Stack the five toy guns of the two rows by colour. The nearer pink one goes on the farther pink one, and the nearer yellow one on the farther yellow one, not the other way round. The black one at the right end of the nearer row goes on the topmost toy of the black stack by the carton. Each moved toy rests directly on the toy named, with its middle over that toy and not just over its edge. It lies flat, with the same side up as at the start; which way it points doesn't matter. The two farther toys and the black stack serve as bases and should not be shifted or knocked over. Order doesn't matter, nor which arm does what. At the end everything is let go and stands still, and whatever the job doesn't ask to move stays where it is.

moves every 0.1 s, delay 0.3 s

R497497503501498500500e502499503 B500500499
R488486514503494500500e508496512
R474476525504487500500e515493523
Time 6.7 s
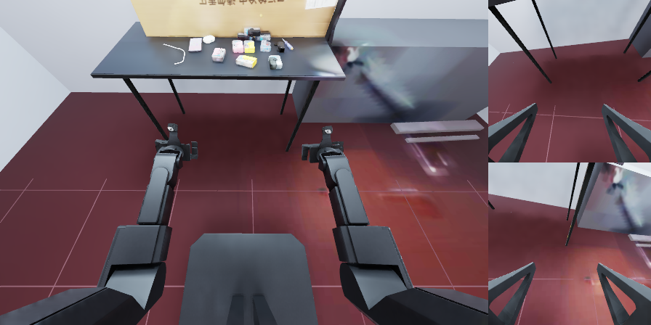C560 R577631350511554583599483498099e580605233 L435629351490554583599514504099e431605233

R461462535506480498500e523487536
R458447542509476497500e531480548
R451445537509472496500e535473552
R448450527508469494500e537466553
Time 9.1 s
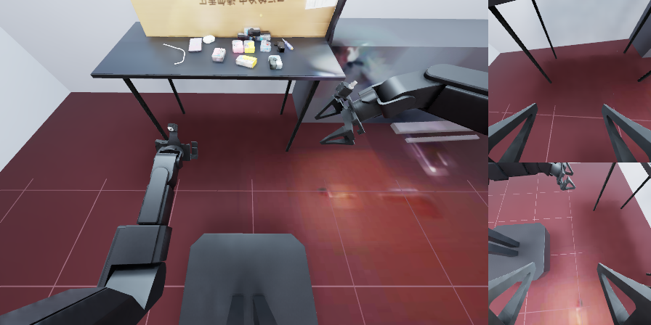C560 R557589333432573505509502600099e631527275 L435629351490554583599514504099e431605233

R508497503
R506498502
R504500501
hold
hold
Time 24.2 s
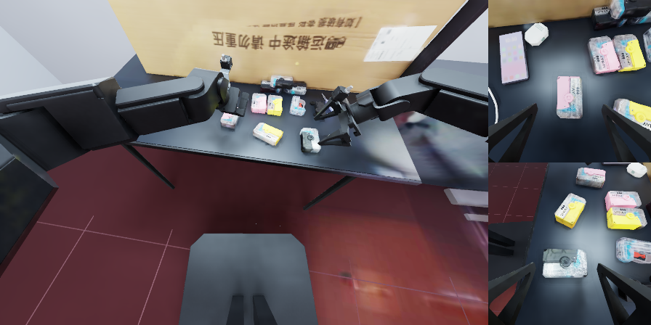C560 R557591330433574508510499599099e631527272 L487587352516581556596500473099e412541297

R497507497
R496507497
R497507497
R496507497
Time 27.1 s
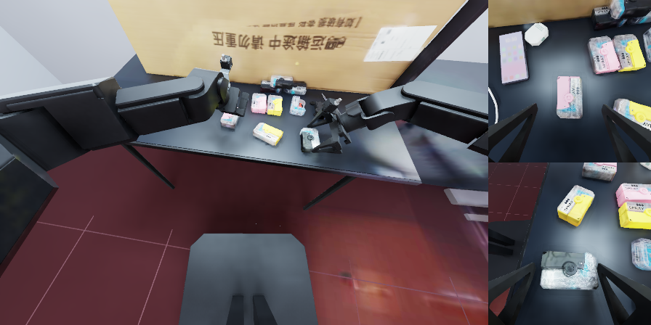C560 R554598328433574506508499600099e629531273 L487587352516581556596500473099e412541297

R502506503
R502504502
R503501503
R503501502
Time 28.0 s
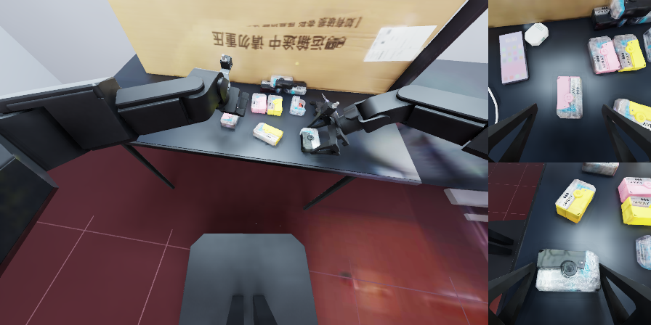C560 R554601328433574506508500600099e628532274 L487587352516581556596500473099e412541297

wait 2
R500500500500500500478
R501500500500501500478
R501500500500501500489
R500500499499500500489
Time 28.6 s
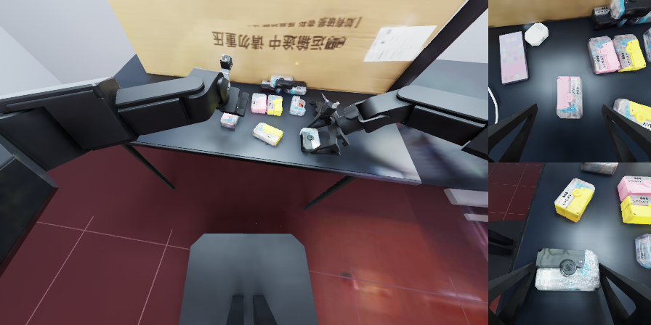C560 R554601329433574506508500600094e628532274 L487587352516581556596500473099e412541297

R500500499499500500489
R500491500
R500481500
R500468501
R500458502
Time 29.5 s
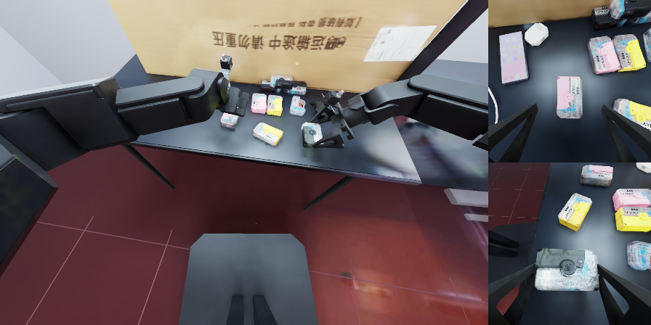C560 R553592328433574505509502600089e629529273 L487587352516581556596500473099e412541297

R493488526502517500490
R491495525501517500490
R487496523500516500490
R481495524500514501490
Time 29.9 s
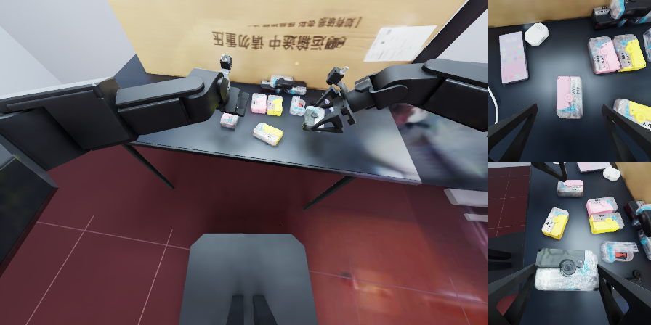C560 R553584338436574520530501595089e630526273 L487587352516581556596500473099e412541297

R480494524501514502490
R483494526501516502490
R484497523500516501490
R482498523500515501490
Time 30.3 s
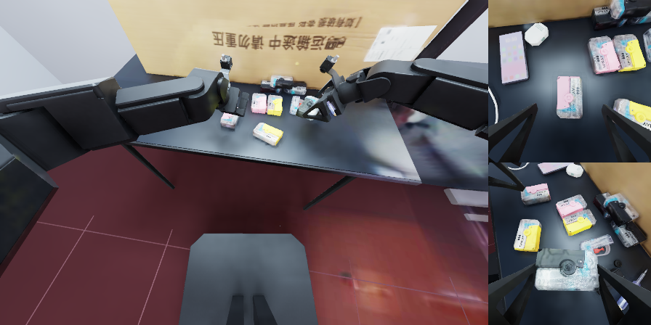C560 R551583350445575537556500583089e627527276 L487587352516581556596500473099e412541297

R481497523500515502490
R482496525500516502490
R484497526500516501490
R486498528500517501490
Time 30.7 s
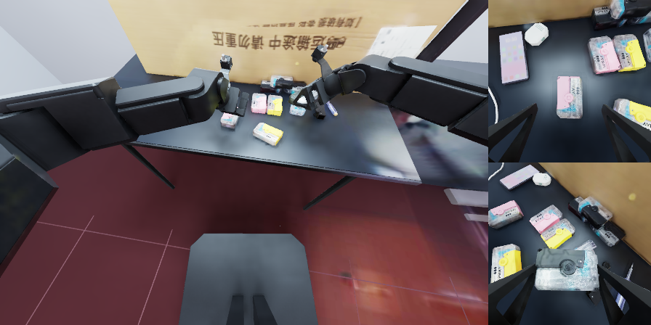C560 R548583362458575552577499564089e621530283 L487587352516581556596500473099e412541297

R487498529500518501490
R487497530501517501490
R487496530501517500490
R489495531501518500490
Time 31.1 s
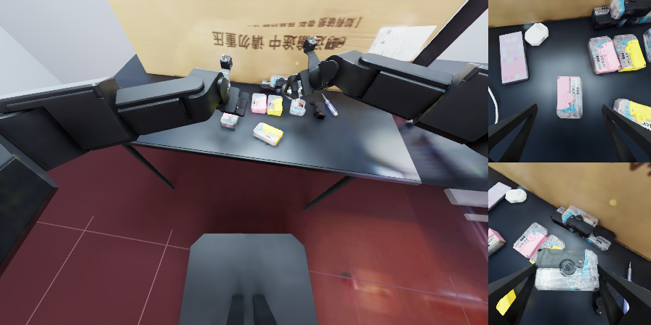C560 R544583372472575560591500541089e612534291 L487587352516581556596500473099e412541297

R488494532501518500490
R491494536501517500490
R494490538502515500490
R500486535503513500490
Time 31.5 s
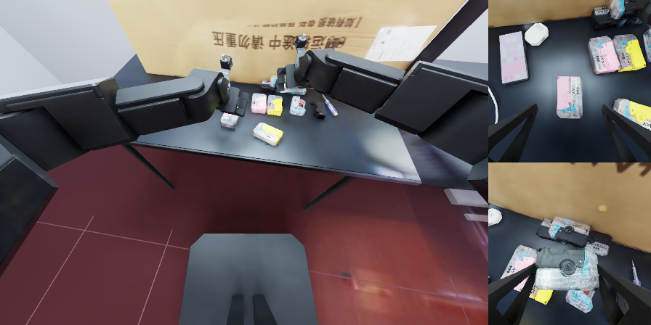C560 R540586383490576564599500515089e598537299 L487587352516581556596500473099e412541297

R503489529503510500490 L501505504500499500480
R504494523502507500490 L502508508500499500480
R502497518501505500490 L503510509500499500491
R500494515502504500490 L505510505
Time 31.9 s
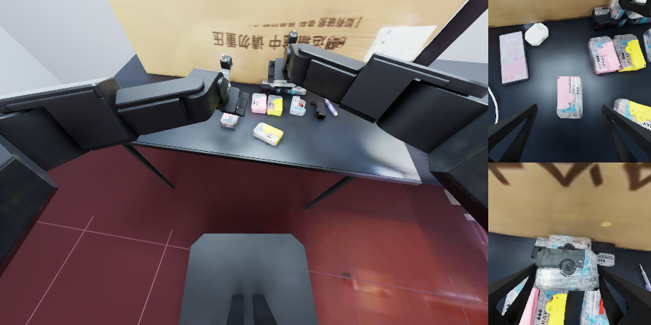C560 R538588394502576565600500497089e583538305 L487587352516581556596500473094e413541297

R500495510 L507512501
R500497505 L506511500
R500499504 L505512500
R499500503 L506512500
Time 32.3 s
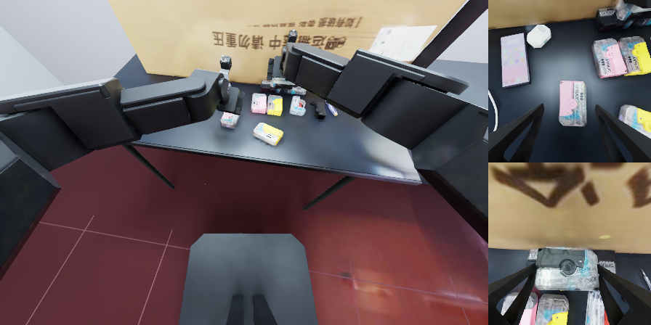C560 R539589399507575566599500490089e577538307 L486589356515581557597501474079e413542297

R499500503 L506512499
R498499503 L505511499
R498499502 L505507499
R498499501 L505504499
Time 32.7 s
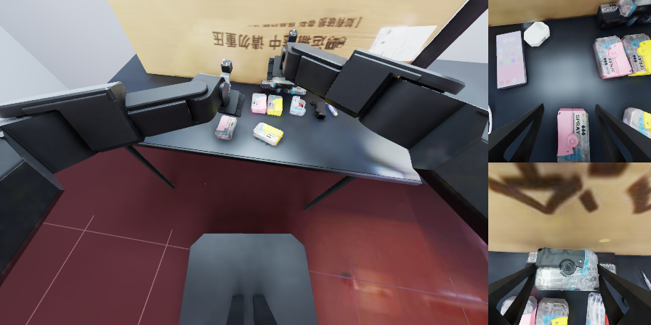C560 R539589400507574566599500489089e576538307 L486592356515581557597501474079e414543297

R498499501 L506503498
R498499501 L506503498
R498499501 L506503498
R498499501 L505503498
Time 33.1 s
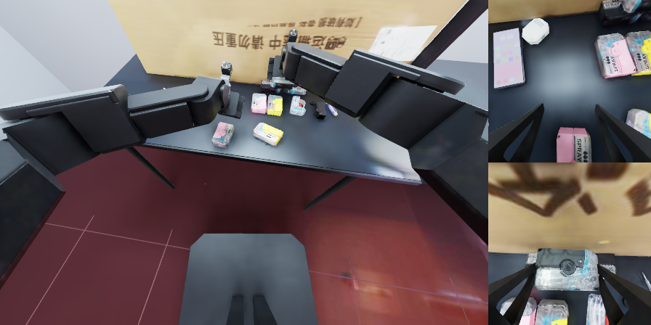C560 R539589400508574567599500489089e576538307 L486594357514581557597501475079e414544297

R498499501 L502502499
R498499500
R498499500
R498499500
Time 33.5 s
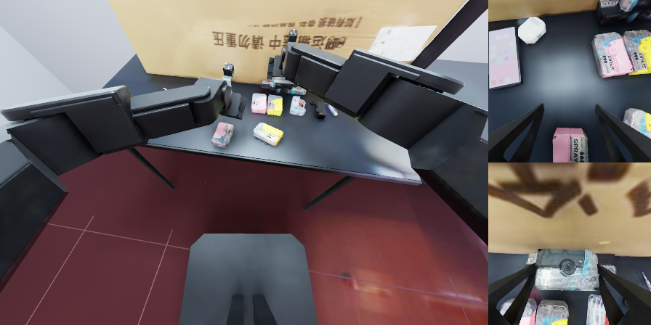C560 R539589401508574567599500489089e575538307 L487594356515581556597500474079e415545297

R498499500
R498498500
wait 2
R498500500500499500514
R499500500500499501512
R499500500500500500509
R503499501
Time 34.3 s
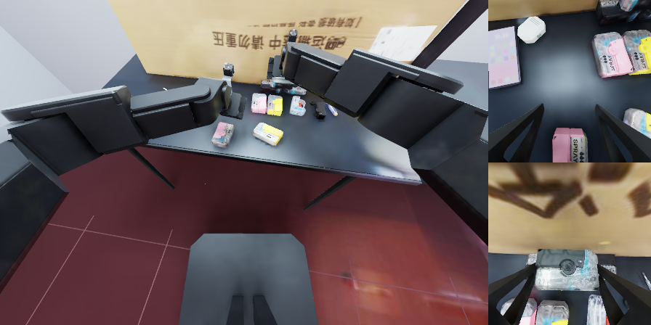C560 R539589401507574567599500489090e575538307 L487594356515581556597500474079e415545297

R502499501
hold
hold
R503494501
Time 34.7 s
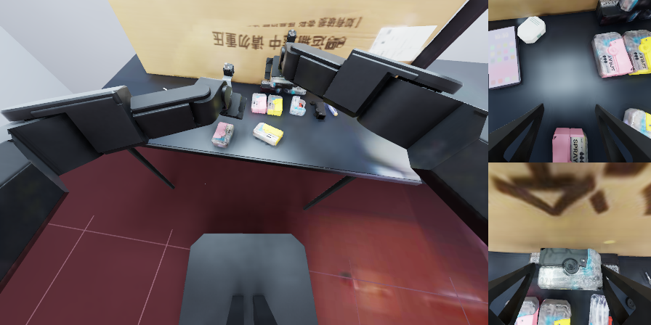C560 R538589401506574567599501490099e575538307 L487594356515581556597500474079e415545297

R504488501
R505484502
R504477504
R505470504
R508467502
R515473489501497499500
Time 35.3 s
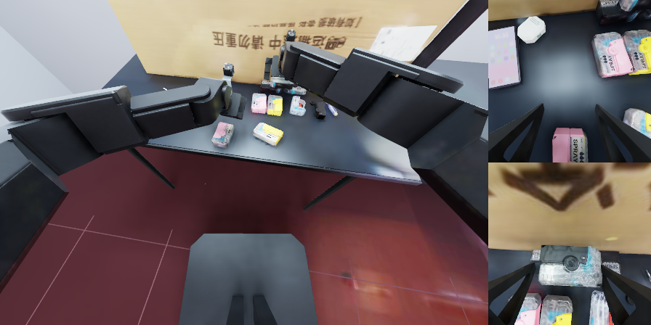C560 R537588400506576565600501490099e575537308 L487594356515581556597500474079e415545297

R520479476501493499500
R521486474501492499500
R518492471500490499500
R514496467500489499500
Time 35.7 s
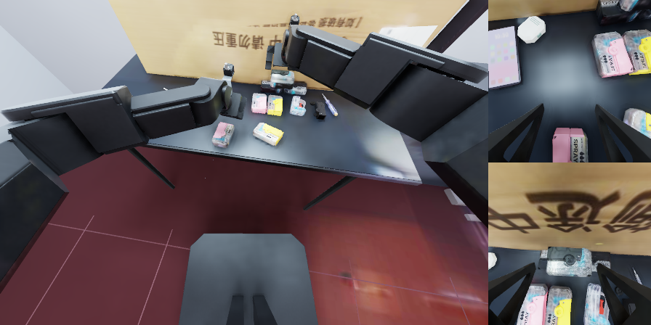C560 R538579397503576565600502493099e581532307 L487594356515581556597500474079e415545297

R518497464500489499500
R520502463498489499500 L498495495
R519506461497489499500 L497489490
R518506461497489500500 L496484487501500501500
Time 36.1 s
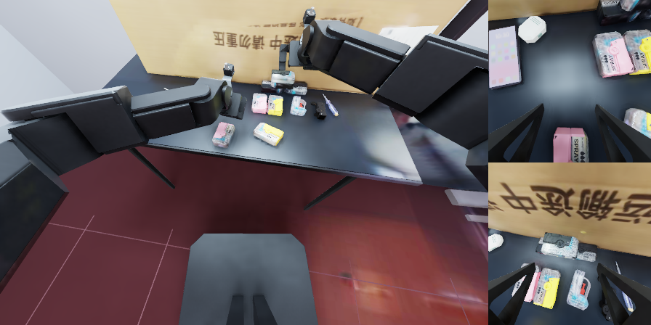C560 R545573387495575566600501506099e598531300 L487594356515581556597500474079e415545297

R519504461498489500500 L492484480502499501500
R521503462498490499500 L487485475503498501500
R520502462498491499500 L488487469502499501500
R519501463498491500500 L491495473
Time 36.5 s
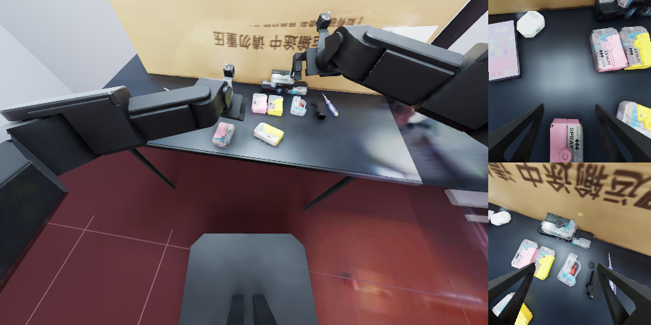C560 R551572373485576563598501522099e613529291 L488592352515582555597499476079e414545296

R517502466498491500500 L494501479501501500500
R517501472499494500500 L492504485
R514500478499495500500 L492507485
R509500484499496500500 L493505490
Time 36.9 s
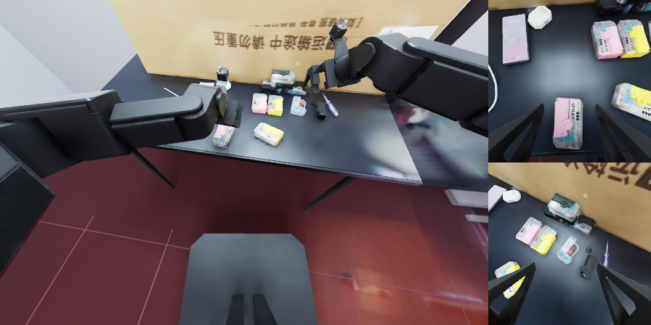C560 R557572360477578559593500536099e624527280 L485589342513581557598499478079e411544295

R510501487500498500500 L493504493
R508501487500498500500 L493505494
R510502487499499500500 L492507493
R509501489499499500500 L493506494
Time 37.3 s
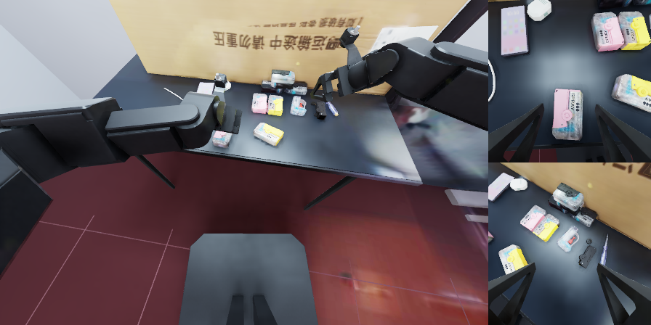C560 R561572353473578556590500544099e630525273 L484591338514581557598499478079e410545293

R508501490499499500500 L493505495
R508501490499499501500 L493504496
R508501491499498501500 L493505495
R508501492 L493504496
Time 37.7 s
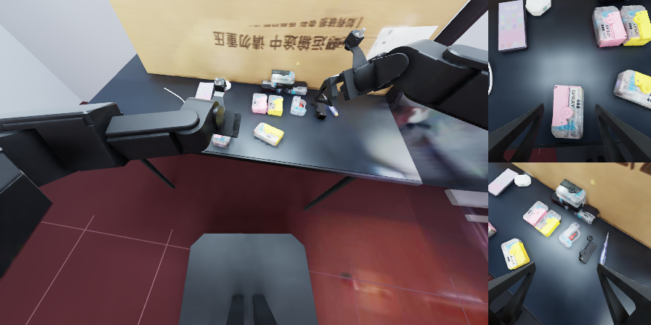C560 R562572349471578555589500547099e632525270 L484593336514581557598499478079e409547292

R507501495 L494502497
R505501496 L494500498
R504502497 L494500498
R505502498 L495500499
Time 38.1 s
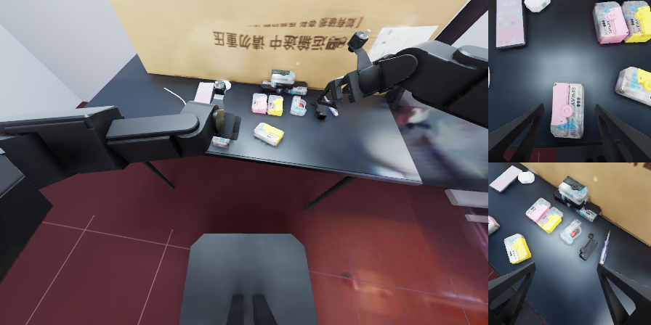C560 R563571347469579553587501549099e634524268 L483594335514581557598499478079e409548292

R504501498
R502500499
hold
hold
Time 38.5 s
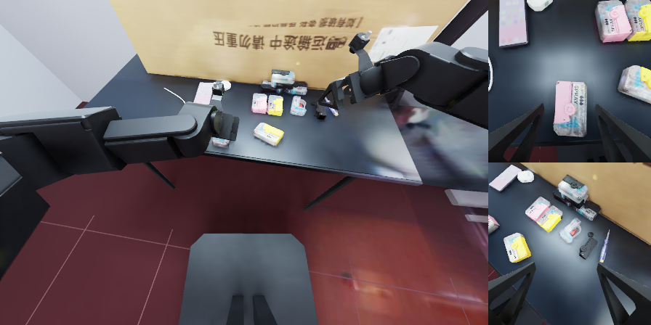C560 R564572346469579553587501549099e634524267 L482595335513581557598500479079e408548291

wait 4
L501506500
L501511500500501500500
L501515498
L499511499498500501500
L499508502
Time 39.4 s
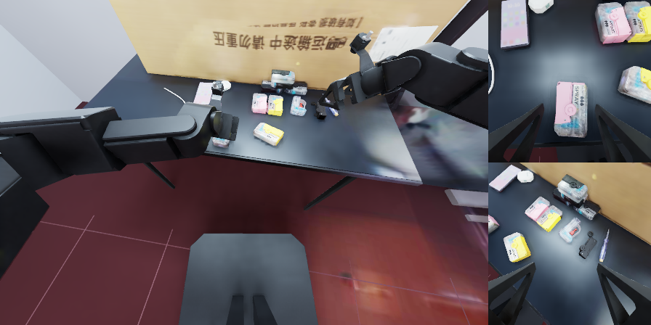C560 R565572346469579553587501548099e634524267 L482595335513581558597500478079e408548291

L499508502500501500500
L500511501
L497513500
L498511502
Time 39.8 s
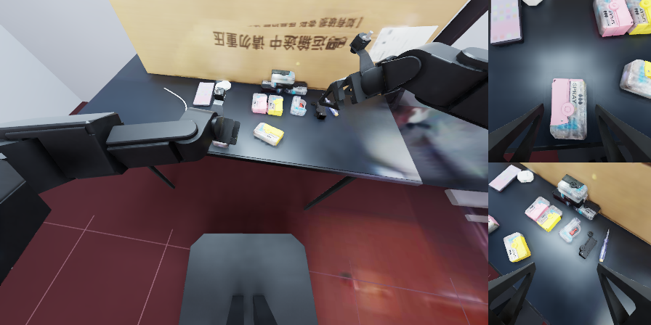C560 R565572346469579553587501548099e634524267 L483598334515581557597500475079e408550290

L498507502
L499504501
L500502502
L500502501
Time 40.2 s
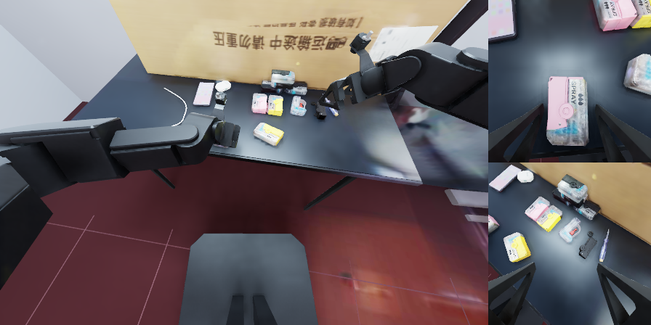C560 R565572346469579553587501548099e634524267 L483601334515581557597500475079e408552289

L500502502
L500502502
L500501501
hold
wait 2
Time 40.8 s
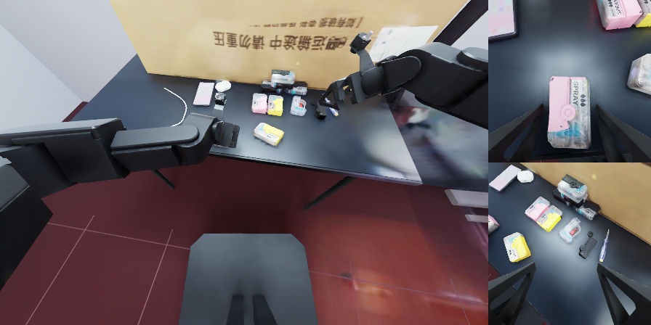C560 R565572346469579553587501548099e634524267 L482602334514581557597500475079e408552289

hold
L500501500500501500464
L500501500500501500464
L500500500500500500478
L500500500500500500488
L500500500500500500488
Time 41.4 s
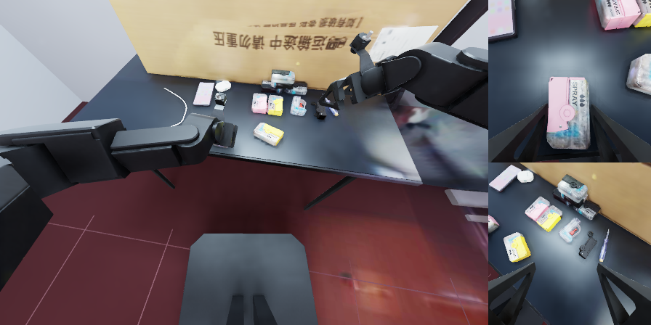C560 R565572346469579553587501548099e634524267 L483602334515581557597500475061e408552289

L500500500500500500488
R497500500500498500500 L500490500
R494500499500496499500 L499481500
R492500499500495499500 L503468505
R489500499501494500500 L507457511502500500490
R490500500500495500500 L508462512503500500490
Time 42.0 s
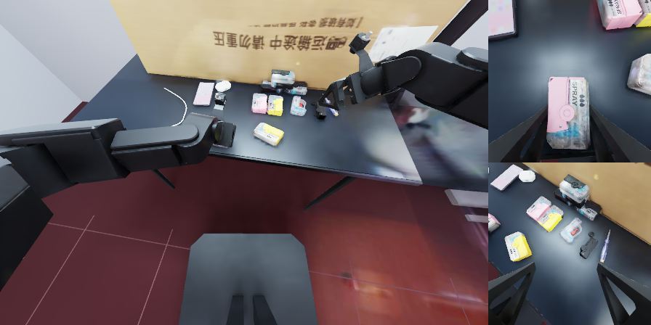C560 R564572345468579553586501550099e634524267 L482601334514582556597500476056e408551289

R490500501500494499500 L519477518503501499490
R489499502501493499500 L527491522501500499490
R488500502500494500500 L528493532502498500490
R490501502500496500500 L518489528502498500490
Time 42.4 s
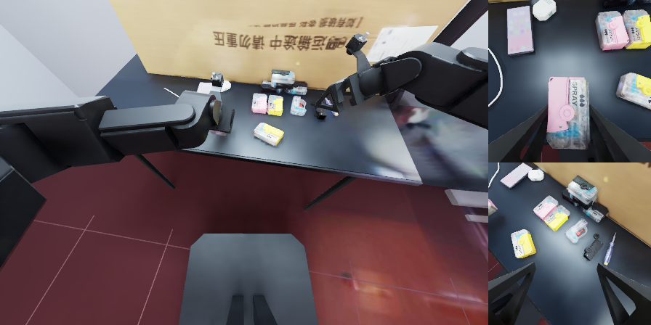C560 R561572344464579550583501556099e634524267 L482590338512582556598500478056e409544294

R489501502500495499500 L515491528502497500490
R487501501500493499500 L519493531502497500490
R485501502500493499500 L526492534502497500490
R489500503500495499500 L520489526502498500490
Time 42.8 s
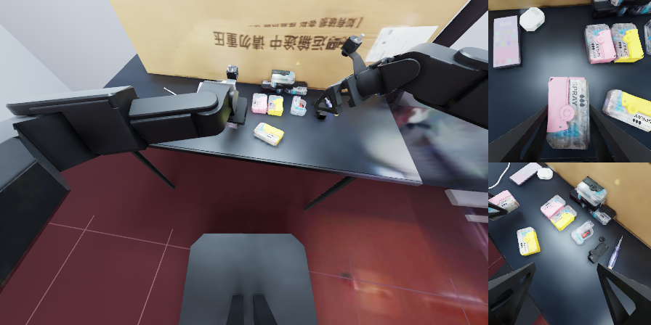C560 R559572343461579547578502562099e634524267 L491590346512582556598500480056e419544299

R489499503501495499500 L516490527502497500490
R488498503501494499500 L518492532502497500490
R486497503501493499500 L524492536502496500490
R489496505501495499500 L520490526502498499490
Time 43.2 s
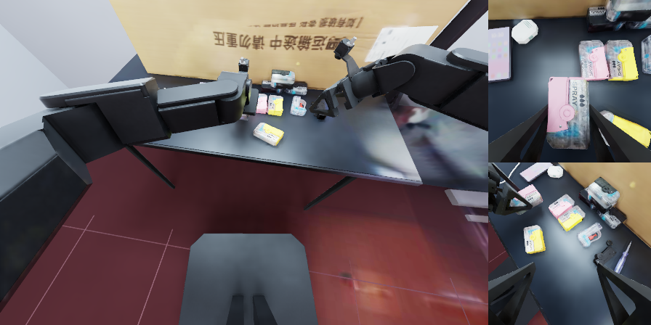C560 R555573342457579543573502568099e633525269 L498590355510582556599500483056e429543303

R489497504501495499500 L517491526502497500490
R488498503501494499500 L515493529502496500490
R487498503501494499500 L519491531502497500490
R489497504501495499500 L519489524
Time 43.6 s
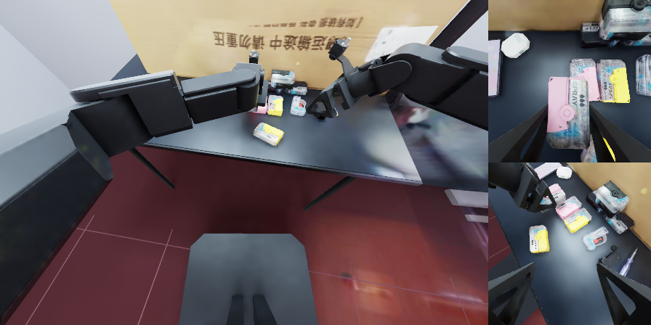C560 R552573341454579540568502573099e632525270 L506590365508582556599500486056e439543306

R489497504502494499500 L509496518502498500490
R489497504502494499500 L503502513502497500490
R489498504501495499500 L503505507
R490497504501496499500 L507505503
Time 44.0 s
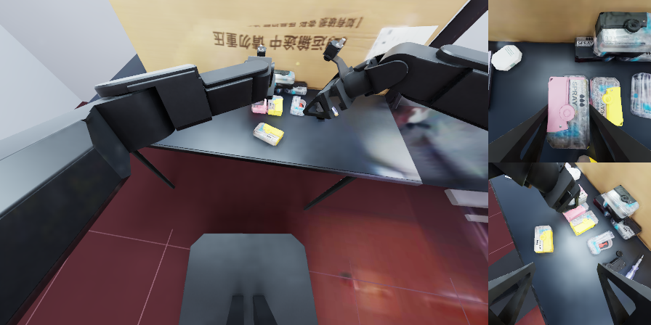C560 R548573340451579537562502578099e631525272 L512591374506582557599500489056e448542308

R492497505501497499500 L507507500
R493497504501497499500 L506507499
R493497504 L505507499
R492497504501497499500 L505506499
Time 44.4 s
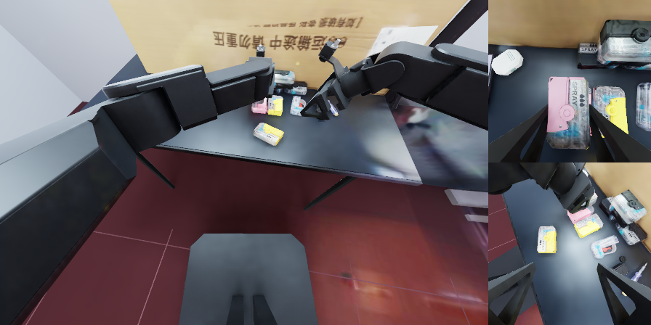C560 R546573339449579534557502582099e630525273 L512592377505581558600500491056e450542308

R492497504501497499500 L505505498
R494497505 L506501499
R496497504 L506500499
R496497504 L506500498
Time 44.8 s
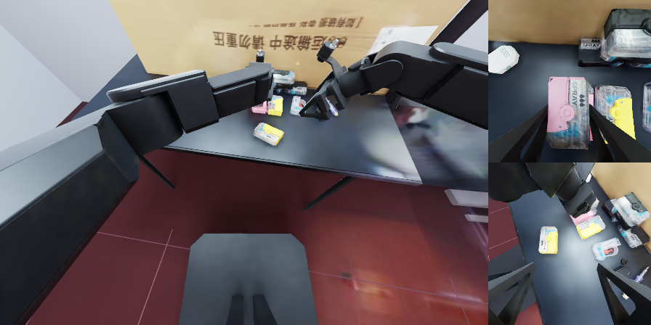C560 R545573339448579533555502583099e630525274 L511595377505581558600500492056e451544307

R496497504 L505500498
R496498503 L505500498
R498500501 L505500498
L504500499
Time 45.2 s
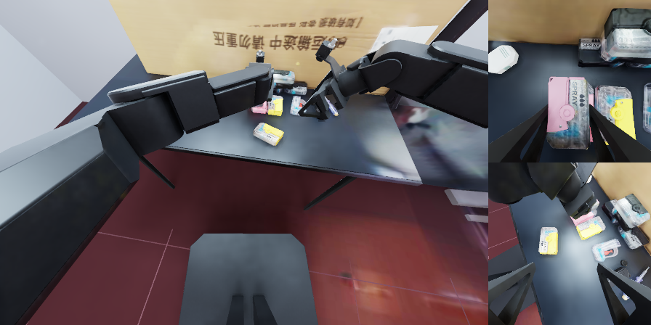C560 R544573340448579533555502584099e629525275 L512596377505581558600500492056e451544307

hold
hold
hold
hold
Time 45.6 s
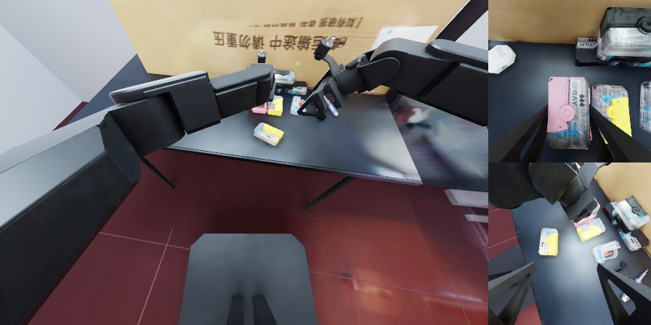C560 R543572340448579533554501584099e629525275 L513596377505581558600500491056e452544307

L499500500500500500520
L499500500500500500520
L499500500500500500514
hold
hold
